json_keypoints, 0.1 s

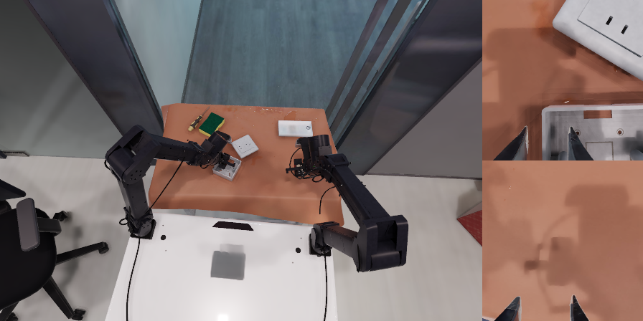R 258 -243 122, 40 10 -91, 23 -97 -1, 34. L 315 78 32, 46 -17 -87, -35 -94 0, 26. Camera -177 -40 979, 46 3 -89, 9 -100 1
{"right": {"points": [209.7, -255.2, 230.8, 251.6, -216.8, 121.8, 264.1, -269.1, 121.4]}, "left": {"points": [259.5, 98.1, 136.5, 306.7, 56.0, 32.0, 323.1, 99.3, 32.2]}}

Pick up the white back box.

{"right": {"points": [209.6, -255.2, 230.7, 251.2, -215.2, 121.7, 264.5, -270.6, 121.3]}, "left": {"points": [259.7, 97.7, 136.3, 307.5, 57.4, 31.7, 322.6, 97.1, 31.9]}}
